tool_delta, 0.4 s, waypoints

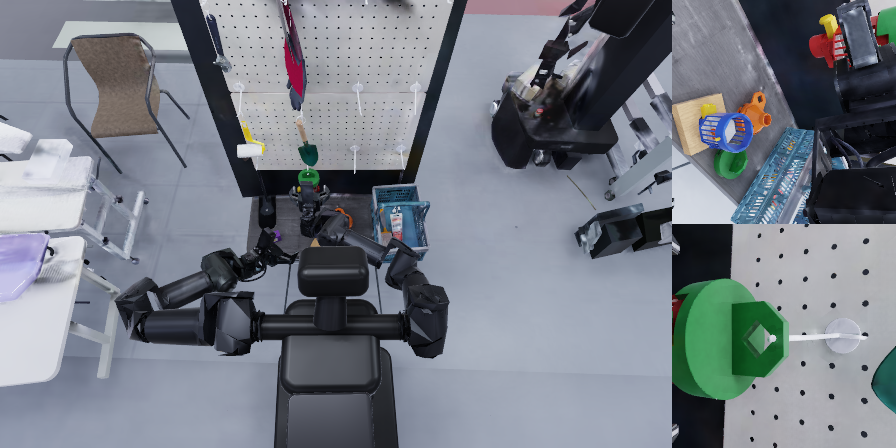R -106 1178 773, -4 33 94, 100 -1 5, 107. L -182 1246 565, 56 53 63, 75 -1 -66, 107. Camera 1480, 0 89 46, 100 0 0

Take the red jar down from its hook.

R500500511499500501496 L500500500501501500499
